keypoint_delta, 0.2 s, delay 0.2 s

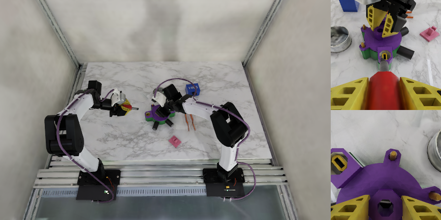R -20 872 517, -50 81 31, 51 -1 86, 32. L -179 794 481, 87 48 13, 16 -1 -99, 30. Camera 943, 1 86 51, 100 -1 0

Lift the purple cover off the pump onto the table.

R503497515508503476462504426 L500500500495500529505500471
